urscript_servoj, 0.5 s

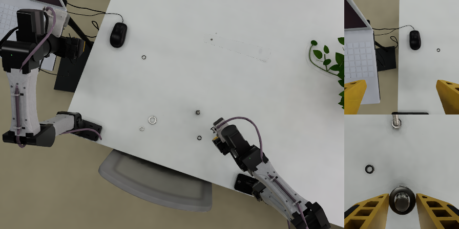R joints 55 70 37 -32 0 -1, 154 -176 68, 23 36 -90, 83 -56 -1, 35. L joints 13 76 99 -84 6 11, 273 443 315, 49 0 -87, 1 -100 0, 94. Camera 72 8 1246, 8 3 -100, 32 -95 0
servoj([0.9572, 1.2259, 0.6484, -0.5538, -0.0075, -0.0134]) # right
rq_move(161) # right
servoj([0.2211, 1.3327, 1.7205, -1.4619, 0.1102, 0.1884]) # left
rq_move(0) # left

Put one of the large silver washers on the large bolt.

servoj([0.9589, 1.2260, 0.5174, -0.3988, -0.0059, -0.0118]) # right
rq_move(255) # right
